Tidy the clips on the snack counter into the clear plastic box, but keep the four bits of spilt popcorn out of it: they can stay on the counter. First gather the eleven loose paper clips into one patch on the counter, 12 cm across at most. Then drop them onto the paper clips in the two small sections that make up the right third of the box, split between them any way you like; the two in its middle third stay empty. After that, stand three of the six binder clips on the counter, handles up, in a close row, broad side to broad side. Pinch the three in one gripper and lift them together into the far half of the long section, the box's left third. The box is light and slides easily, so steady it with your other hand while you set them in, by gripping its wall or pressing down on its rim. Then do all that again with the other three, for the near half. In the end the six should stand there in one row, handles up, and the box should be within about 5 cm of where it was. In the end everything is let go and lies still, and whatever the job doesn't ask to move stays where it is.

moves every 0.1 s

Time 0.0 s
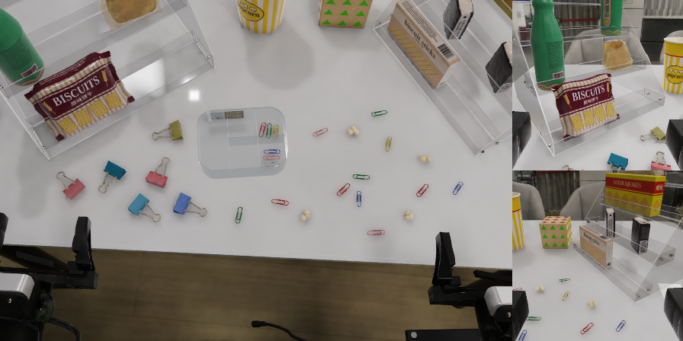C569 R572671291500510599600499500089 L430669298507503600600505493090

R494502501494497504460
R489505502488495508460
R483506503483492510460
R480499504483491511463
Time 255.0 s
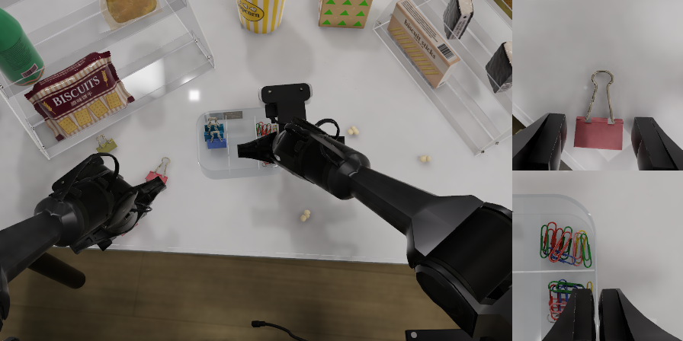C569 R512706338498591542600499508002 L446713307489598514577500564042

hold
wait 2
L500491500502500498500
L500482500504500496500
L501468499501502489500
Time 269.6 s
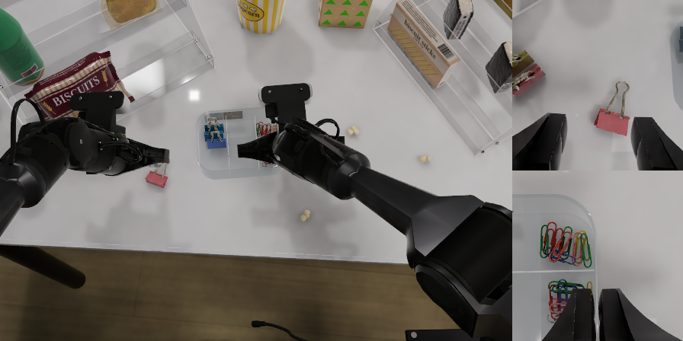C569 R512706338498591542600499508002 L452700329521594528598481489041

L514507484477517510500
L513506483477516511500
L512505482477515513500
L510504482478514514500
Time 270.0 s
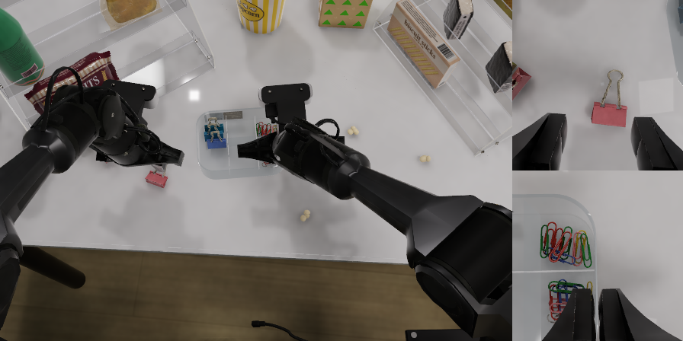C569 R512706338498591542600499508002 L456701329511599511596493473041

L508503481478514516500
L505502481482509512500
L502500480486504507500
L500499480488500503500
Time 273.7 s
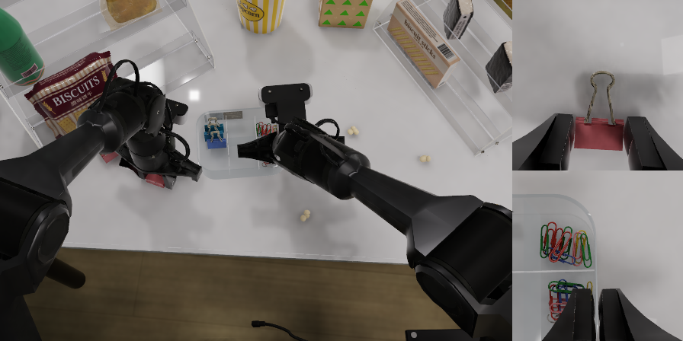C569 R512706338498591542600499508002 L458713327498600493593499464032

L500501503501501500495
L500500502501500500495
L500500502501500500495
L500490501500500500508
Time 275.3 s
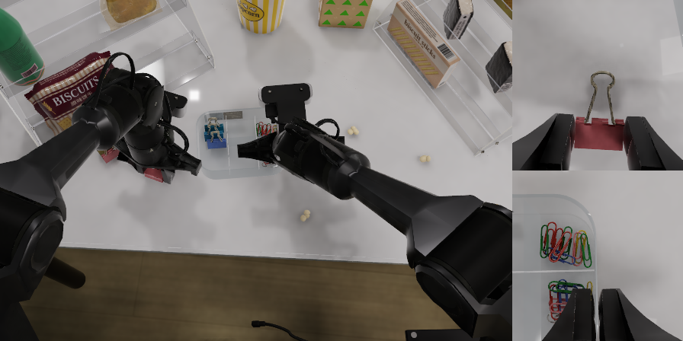C569 R512706338498591542600499508002 L459708327499600493593499464031

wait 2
L499499494500496500500
L498498488500492500500
L497499480500484500500
L497502476500479499500
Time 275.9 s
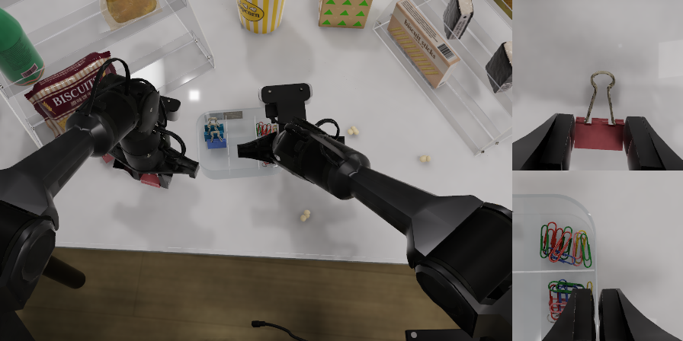C569 R512706338498591542600499508002 L457707323498600493597500474031

L497506471500476499500
L498508470500476499500
L500507478500482499500
L501508481500482499500
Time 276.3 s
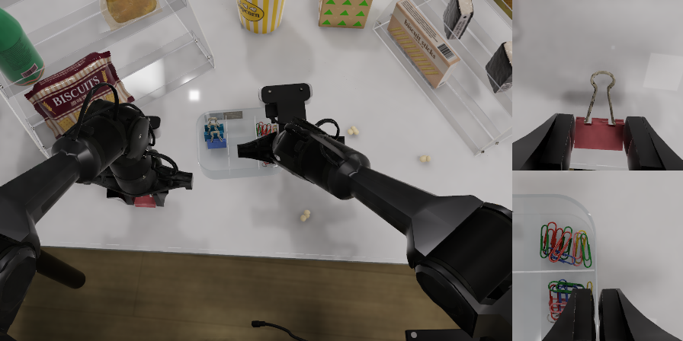C569 R512706338498591542600499508002 L455707315499600493600500497031

L501509483500483499500
L500509484500483499500
L500510486500483499500
L500510488500484499500
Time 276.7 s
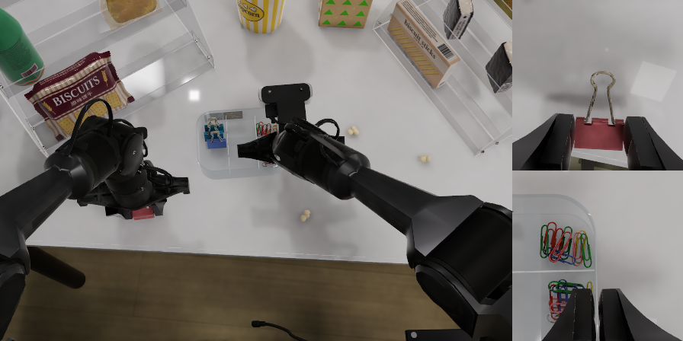C569 R512706338498591542600499508002 L454709310501600494599500515031

L501510489499484499500
L501509492499488499500
L501510494499491499500
L501512494499492499500
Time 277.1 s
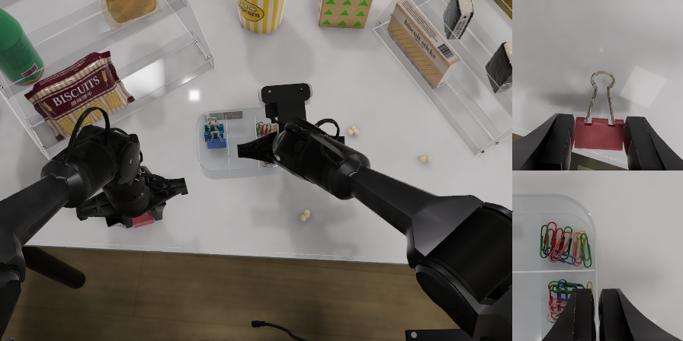C569 R512706338498591542600499508002 L454710308502600495596500527031

L501513494499492499500
L501512495499494499500
L501509497499496499500
L501507498
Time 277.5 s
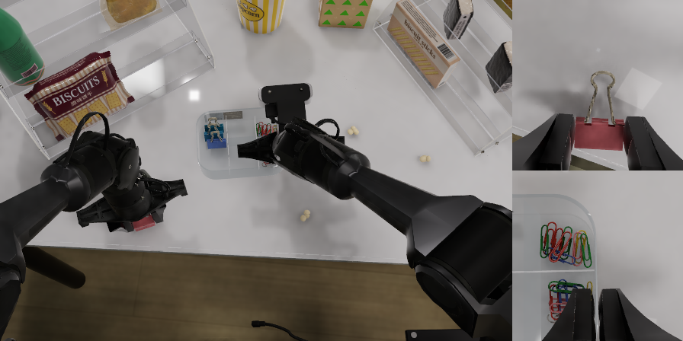C569 R512706338498591542600499508002 L454711307503600495595499532031

L500507497
L500507497
L500507498
L500506498
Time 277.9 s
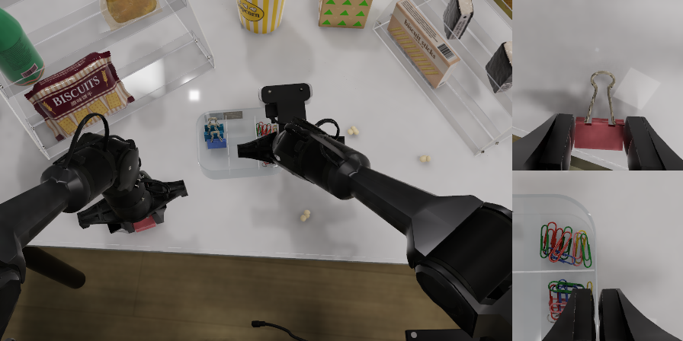C569 R512706338498591542600499508002 L454712307503600495595499532031

L500505499
L499503499
L499502499
hold
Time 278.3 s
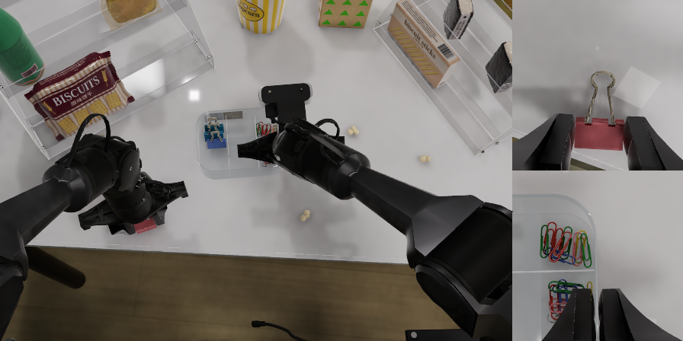C569 R512706338498591542600499508002 L454713307503600494594499533031

hold
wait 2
L500500500500500500514
L500500500500500500511
L500500500500500500506
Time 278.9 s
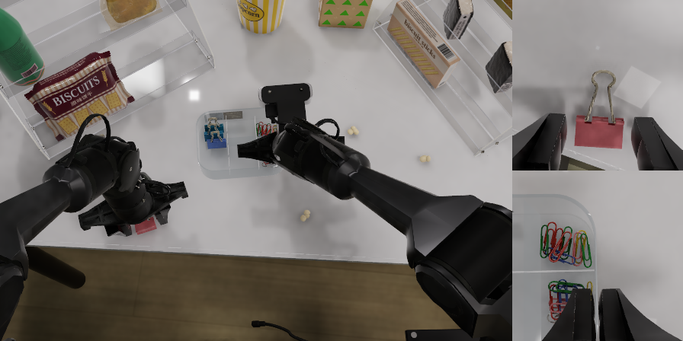C569 R512706338498591542600499508002 L454713306503600494594499533042

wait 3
L500494500499500499500
L500488499498501497500
L501481497495502493500
L503476495492503489500
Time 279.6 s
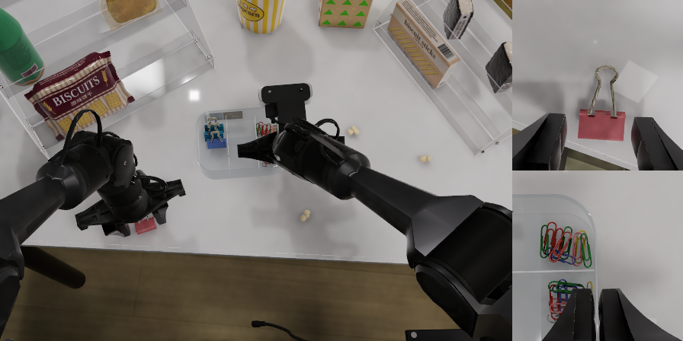C569 R512706338498591542600499508002 L454711306507599491594497534042

L505476492491503486500
L505479490490503485500
L505485492493503489500
L504490495496503494500
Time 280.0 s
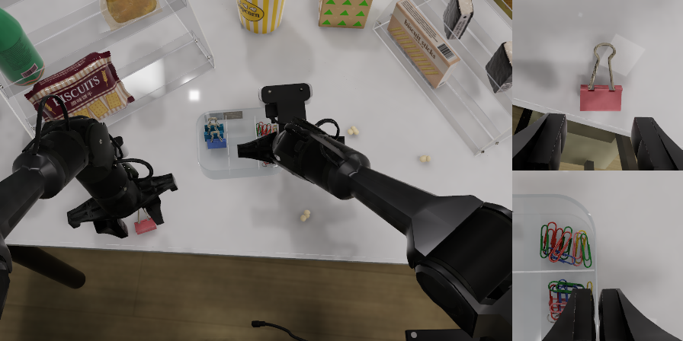C569 R512706338498591542600499508002 L454706304519596482593488534042

L503493497498502497500
L503494498
L503494498
L503494498
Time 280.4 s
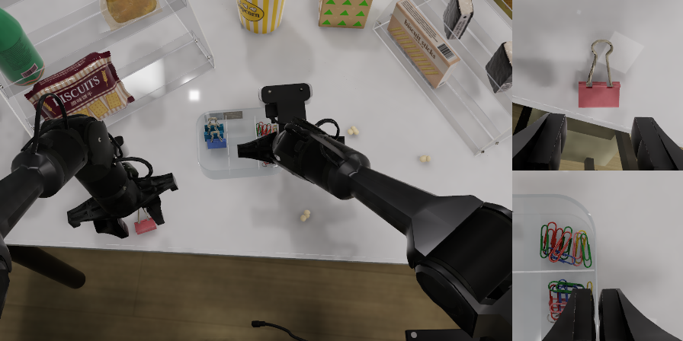C569 R512706338498591542600499508002 L455706304520596481593488533042

L502495498
L501497499
L501498499
hold
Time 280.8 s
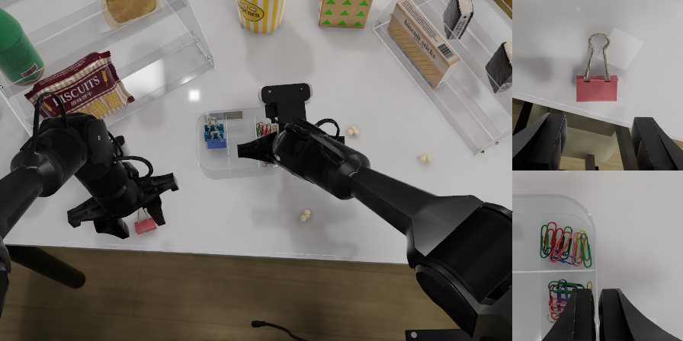C569 R512706338498591542600499508002 L455705303520596480594487533042

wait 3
L498507505496500502500
L497513510491501504500
L496519510488501506500
L494522506487501507500
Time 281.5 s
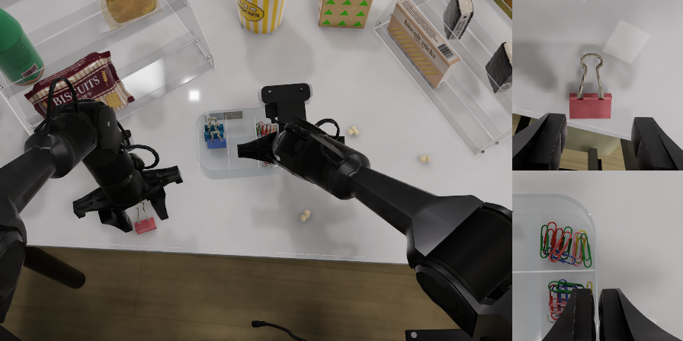C569 R512706338498591542600499508002 L456707306519595474594490532042

L494520502490500506500
L495516499493500505500
L496509496495501504495
L496505496497501503495
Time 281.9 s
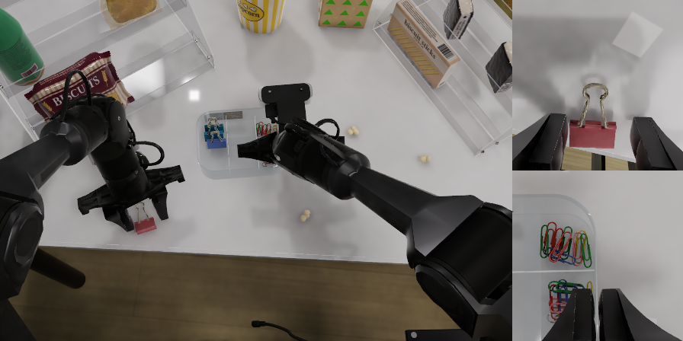C569 R512706338498591542600499508002 L455713308515593467594497533039

L497502496498501502495
L497501496498501502495
L497501495498501502495
L497501495498501502495
